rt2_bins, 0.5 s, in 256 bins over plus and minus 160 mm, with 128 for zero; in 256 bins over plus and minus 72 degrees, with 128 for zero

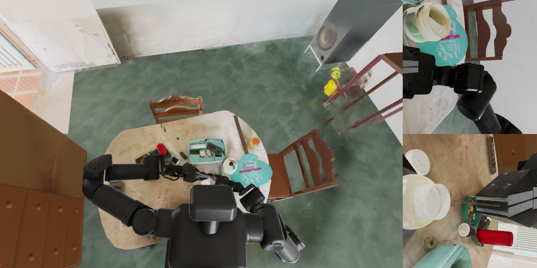R 234 9 41, 19 92 -34, 98 -20 0, 55. L 234 8 154, -5 -92 -38, -100 5 0, 1. Camera 17 40 1204, 41 1 -91, 5 -100 2

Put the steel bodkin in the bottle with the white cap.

0 128 128 128 128 128 128 220 128 127 125 128 128 128 255
